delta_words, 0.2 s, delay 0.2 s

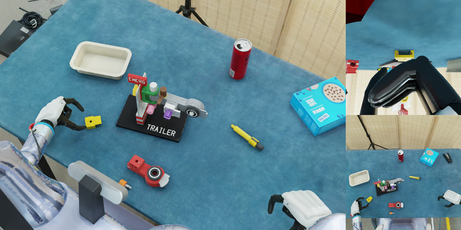R 247 1005 351, -69 71 -14, -21 -2 98, 52, tips -26 88 121, -43 128 141, -31 76 72, -48 78 65, -63 79 55. L -276 1093 709, 84 50 20, -22 -1 97, 57, tips 13 86 125, 31 131 142, 28 79 84, 44 75 72, 59 76 62. Camera 1135, 0 83 55, 100 0 0

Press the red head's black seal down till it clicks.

R right 0 open 7t500501499i500499500 L right 10 down 17 away 3 tipaway 0 close 4t500500500i500501500l500500500
